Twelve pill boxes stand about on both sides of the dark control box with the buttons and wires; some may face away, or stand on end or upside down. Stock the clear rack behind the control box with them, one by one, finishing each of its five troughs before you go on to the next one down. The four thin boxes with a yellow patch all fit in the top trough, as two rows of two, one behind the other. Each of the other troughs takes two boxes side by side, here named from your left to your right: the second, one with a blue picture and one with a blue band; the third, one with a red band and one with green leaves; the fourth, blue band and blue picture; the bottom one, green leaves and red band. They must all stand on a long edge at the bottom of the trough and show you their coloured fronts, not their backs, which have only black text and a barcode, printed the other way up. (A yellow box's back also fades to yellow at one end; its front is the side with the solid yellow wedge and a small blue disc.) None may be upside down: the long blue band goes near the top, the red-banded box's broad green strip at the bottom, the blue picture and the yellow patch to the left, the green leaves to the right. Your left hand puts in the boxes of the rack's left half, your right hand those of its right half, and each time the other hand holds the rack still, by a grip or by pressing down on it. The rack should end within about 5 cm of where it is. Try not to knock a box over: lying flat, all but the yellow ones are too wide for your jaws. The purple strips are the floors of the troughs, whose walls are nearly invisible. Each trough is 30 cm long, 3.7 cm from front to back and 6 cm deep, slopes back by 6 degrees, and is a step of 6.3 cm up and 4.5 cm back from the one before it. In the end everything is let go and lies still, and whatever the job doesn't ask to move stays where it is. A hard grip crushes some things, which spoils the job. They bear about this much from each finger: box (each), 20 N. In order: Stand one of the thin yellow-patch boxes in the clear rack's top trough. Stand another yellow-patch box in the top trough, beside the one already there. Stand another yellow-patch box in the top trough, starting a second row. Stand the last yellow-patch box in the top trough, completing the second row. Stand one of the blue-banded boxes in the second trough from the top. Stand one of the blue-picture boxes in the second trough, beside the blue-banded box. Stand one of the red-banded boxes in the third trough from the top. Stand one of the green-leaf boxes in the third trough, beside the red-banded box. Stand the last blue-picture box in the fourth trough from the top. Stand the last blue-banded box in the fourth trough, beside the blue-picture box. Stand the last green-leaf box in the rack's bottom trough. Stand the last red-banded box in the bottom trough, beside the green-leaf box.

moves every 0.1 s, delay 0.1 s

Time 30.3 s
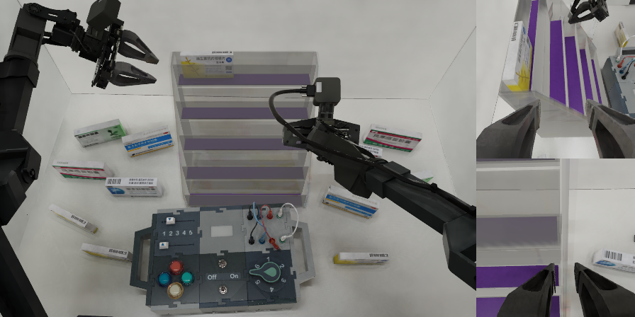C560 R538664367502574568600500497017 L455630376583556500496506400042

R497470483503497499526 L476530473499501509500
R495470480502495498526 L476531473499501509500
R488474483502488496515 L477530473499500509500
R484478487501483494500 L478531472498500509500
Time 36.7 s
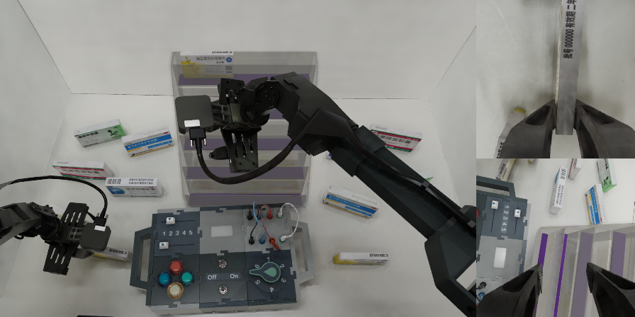C560 R484634338449584517486473595042 L410704310520598501482505402013

hold
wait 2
L500489500500500500505
L500477500
L497465504502500498500
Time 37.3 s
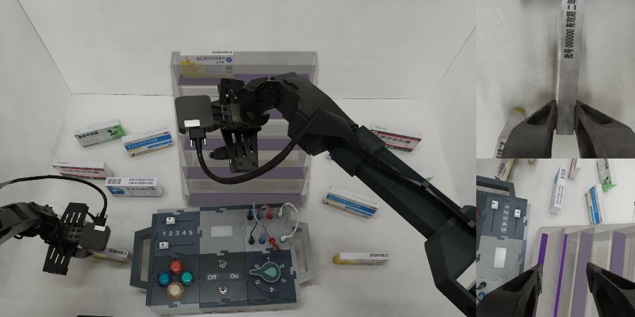C560 R484634338449584517486473595042 L411703309521598501482504402012

L494460507503500496500
L490459511503498495500
L495460517504497493500
L502460521505497491500
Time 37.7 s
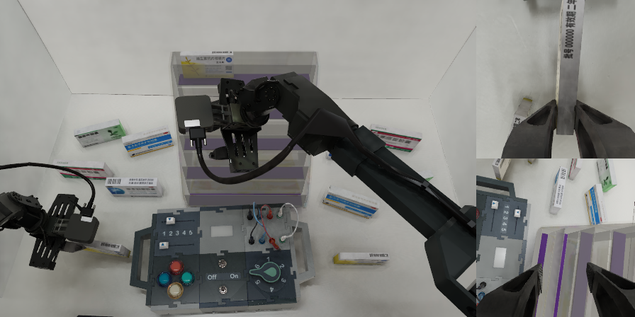C560 R484634338449584517486473595042 L410691310526597501483506402012

L507460524506497491500
L515465524506497491500
L522470524506496490500
L529475524505497490500
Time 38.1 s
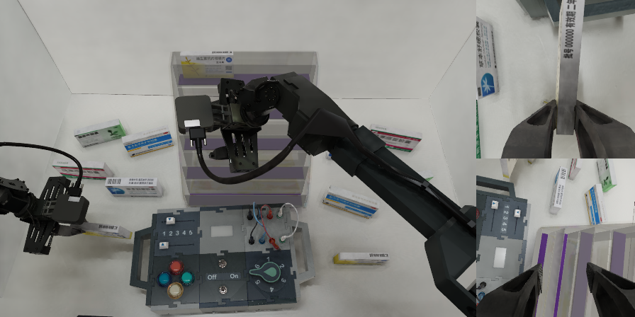C560 R484634338449584517486473595042 L414680316537593506488511401012

L533476525505497490500
L535478525505497491500
L536478525506497491500
L536478525506497491500
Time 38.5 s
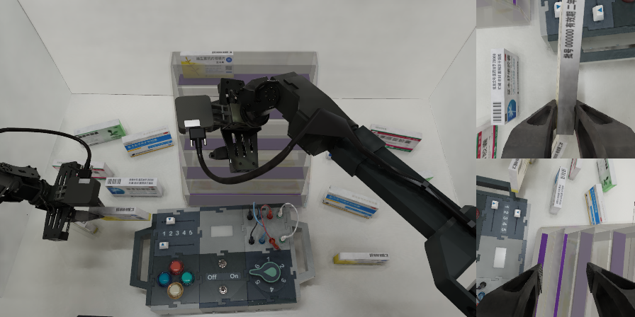C560 R484634338449584517486473595042 L426674322547587510493515401012

L536478525506497491500
L536478525506497491500
L537479524505497491500
L536478525506497491500
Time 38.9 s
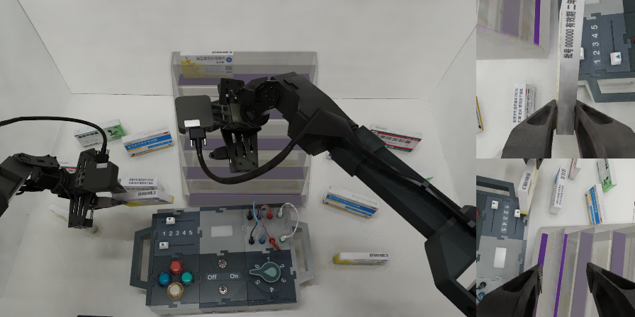C560 R484634338449584517486473595042 L437670327555582514497518402012

L536478524506497490500
L536478525505496490500
L536479524505496490500
L525484518504498493500
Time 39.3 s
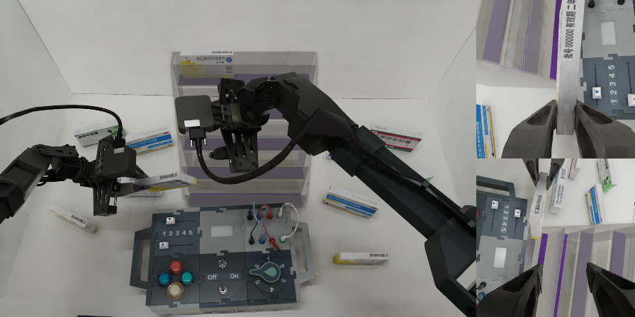C560 R484634338449584517486473595042 L451664334564574520504522403012

L522486516503498494500
L521486516503498494500
L522486516503498494500
L518487514503498496500
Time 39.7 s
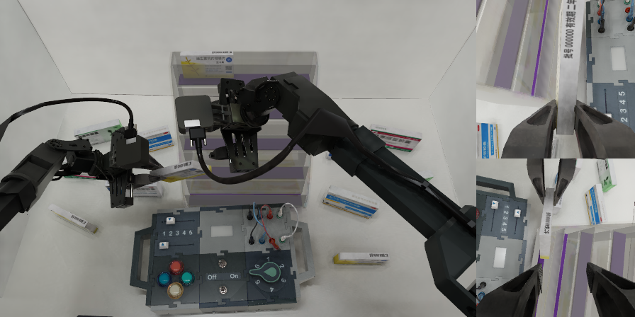C560 R484634338449584517486473595042 L459661337569569522507524403012

L514488513503498496500
L512489512503498496500
L511490511503499497500
L510490510503499497500
